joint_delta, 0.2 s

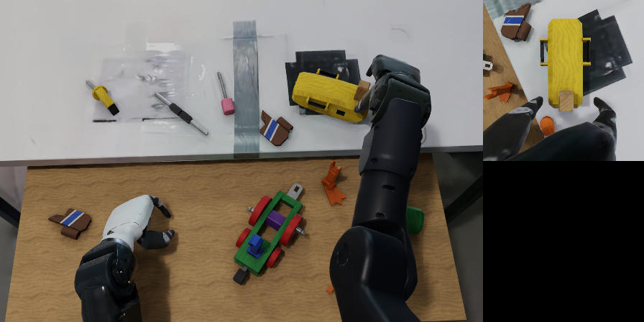R joints -65 -1 -38 48 -107 8 41, 654 -220 79, 8 24 -97, 95 -32 0, 69, tips 0 89 173, 2 175 185, -13 98 116, -31 103 119, -51 105 116. L joints -14 -8 14 -12 81 11 -55, 425 130 -38, 21 -67 -71, 95 31 -1, 26, tips 36 92 174, 37 137 184, 37 94 119, 53 96 115, 70 102 112. Camera 126 -17 905, 42 2 -91, 4 -100 0

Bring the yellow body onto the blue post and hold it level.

R504498496530501501471506t500501500i500500500 L500500500500500500500504t500500500i500499500l500500500
